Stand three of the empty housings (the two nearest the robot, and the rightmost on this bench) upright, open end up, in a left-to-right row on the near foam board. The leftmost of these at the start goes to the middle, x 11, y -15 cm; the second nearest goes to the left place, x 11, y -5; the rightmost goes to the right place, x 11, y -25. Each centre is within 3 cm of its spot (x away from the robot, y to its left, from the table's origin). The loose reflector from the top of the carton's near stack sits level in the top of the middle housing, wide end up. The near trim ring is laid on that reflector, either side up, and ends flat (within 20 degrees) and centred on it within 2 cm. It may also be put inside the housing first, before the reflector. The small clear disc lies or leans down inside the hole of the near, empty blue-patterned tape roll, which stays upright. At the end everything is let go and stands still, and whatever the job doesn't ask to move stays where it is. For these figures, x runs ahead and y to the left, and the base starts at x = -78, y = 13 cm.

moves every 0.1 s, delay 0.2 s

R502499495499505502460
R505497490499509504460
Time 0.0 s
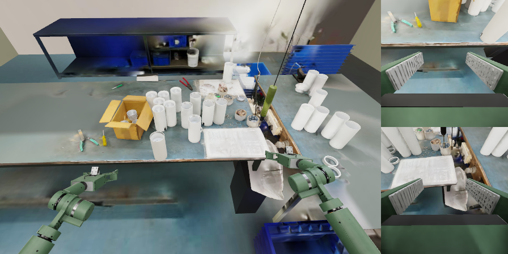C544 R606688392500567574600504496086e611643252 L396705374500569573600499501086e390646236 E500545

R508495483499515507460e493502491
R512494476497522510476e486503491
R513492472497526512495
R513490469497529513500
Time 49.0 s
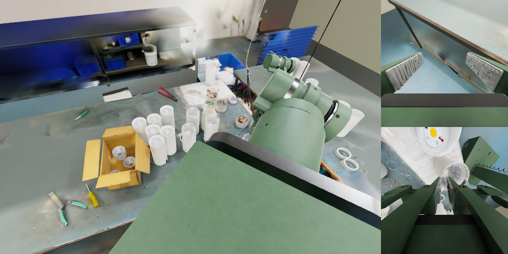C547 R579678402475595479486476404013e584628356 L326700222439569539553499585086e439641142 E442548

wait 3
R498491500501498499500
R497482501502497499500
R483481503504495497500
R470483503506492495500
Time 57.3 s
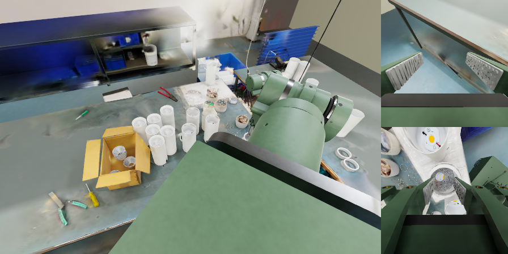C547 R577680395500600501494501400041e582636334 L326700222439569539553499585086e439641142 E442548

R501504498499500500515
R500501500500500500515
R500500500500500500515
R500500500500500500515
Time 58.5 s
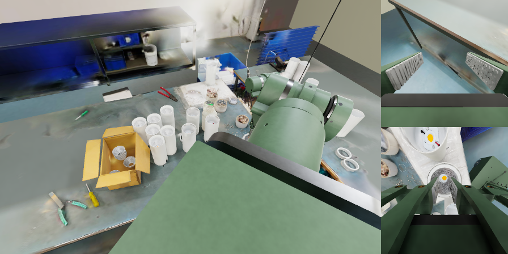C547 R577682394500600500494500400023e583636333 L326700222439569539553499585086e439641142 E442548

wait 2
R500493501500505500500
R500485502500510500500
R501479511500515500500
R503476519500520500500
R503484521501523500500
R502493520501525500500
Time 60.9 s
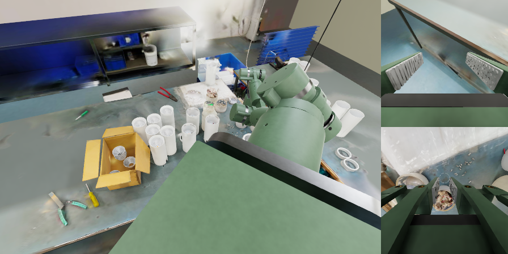C547 R587711446500600501400500500023e565622374 L326700222439569539553499585086e439641142 E442548

R500510500
hold
hold
hold
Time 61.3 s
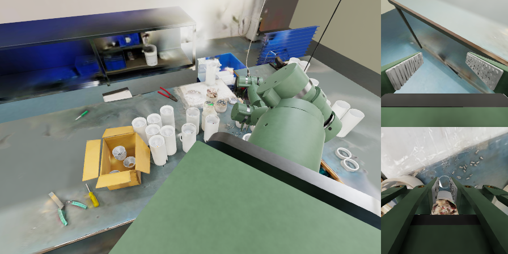C547 R587719445500600500400500500023e567621374 L326700222439569539553499585086e439641142 E442548

R500506503500500500521
R500512505500500500521
R500511504500500500515
R500510504
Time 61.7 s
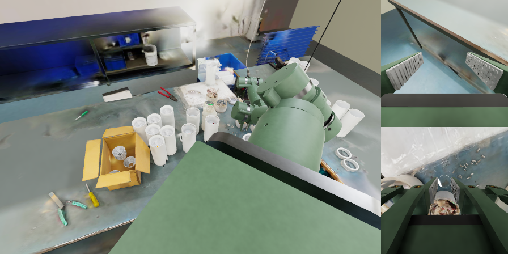C547 R587720446500600500400500501028e567621374 L326700222439569539553499585086e439641142 E442548

R500509502
R500507500
R500504500
R500503500
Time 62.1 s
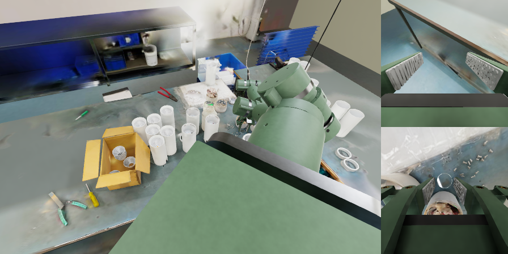C547 R587725447500600500400500500042e568618377 L326700222439569539553499585086e439641142 E442548

hold
hold
hold
hold
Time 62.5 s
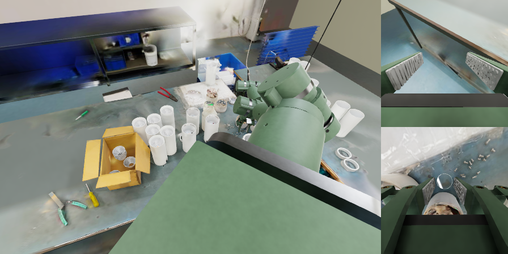C547 R587726447500600500400500501042e569617378 L326700222439569539553499585086e439641142 E442548

R500500500500500499495
R500500500500500499495
R499500500500500500495
R500500500500500500495
R500500500500500500495
R500499500500500500495
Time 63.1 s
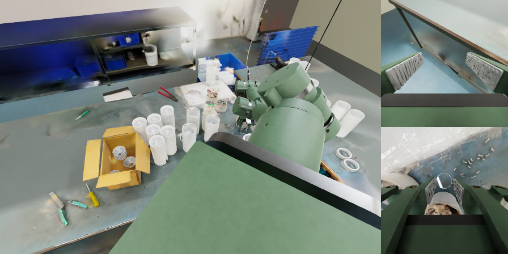C547 R587726447501600500400501501037e568618377 L326700222439569539553499585086e439641142 E442548

R500500499500500500495
R500500499500500500495
R500500500500500500495
R500500500500500500507
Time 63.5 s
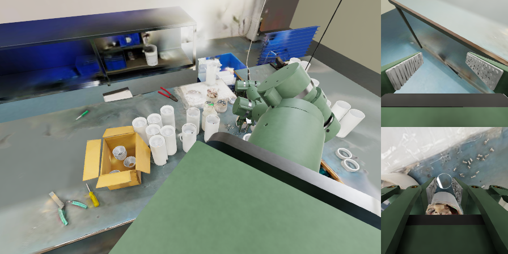C547 R587726447501600500400501501034e568618377 L326700222439569539553499585086e439641142 E442548

hold
hold
hold
R500492500
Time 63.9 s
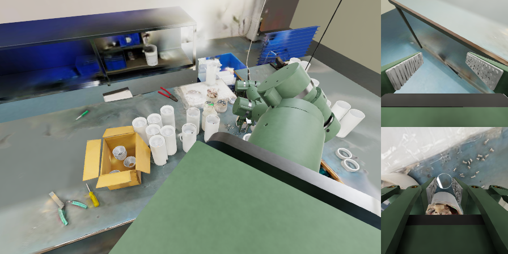C547 R587726447501600500400501501034e568618377 L326700222439569539553499585086e439641142 E442548

R500483500
R500471500
R500461501
R503469502501502500500
R507479503502504500500
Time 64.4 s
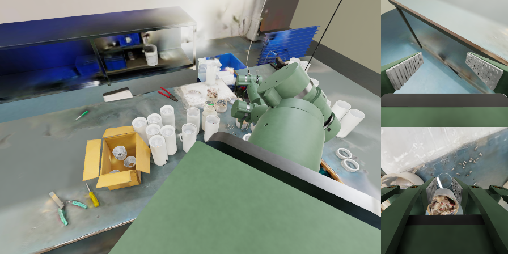C547 R587716447501600500400501501034e566620375 L326700222439569539553499585086e439641142 E442548

R508489502503509498500
R507496502504514497500e502508490
R510499502505518497500e503509489
R515500502505520496500
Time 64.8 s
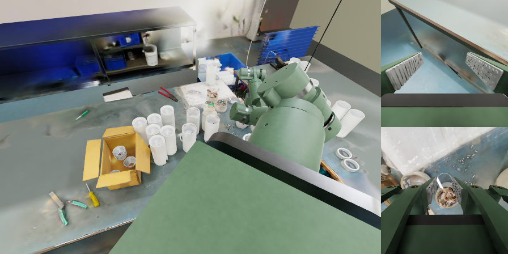C547 R589708448503600503401502512034e565622373 L326700222439569539553499585086e439641142 E442548

R517501503507525496500
R520502504509530495500
R521502504508531495500
R521502504508531495500e500504494
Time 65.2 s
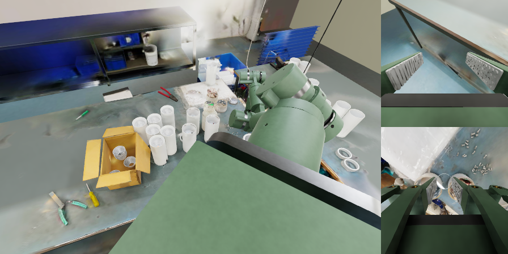C547 R597708450512599511412505548034e564626369 L326700222439569539553499585086e439641142 E442548

R518502504508528496500e503503495
R518502502506524496500
R512501502504516497500
R506500502503510498500
